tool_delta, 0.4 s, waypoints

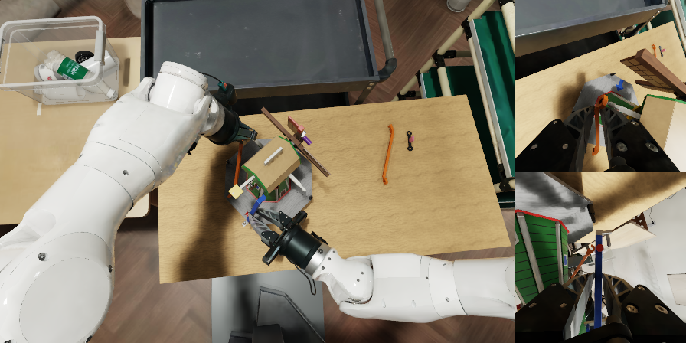R -3 692 70, -77 24 59, -64 -28 -72, 11. L -39 668 245, 38 92 8, 87 -33 -37, 7. Camera 861, 0 97 24, 100 0 0

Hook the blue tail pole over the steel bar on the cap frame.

R497495527501499501489 L500500500500500500493
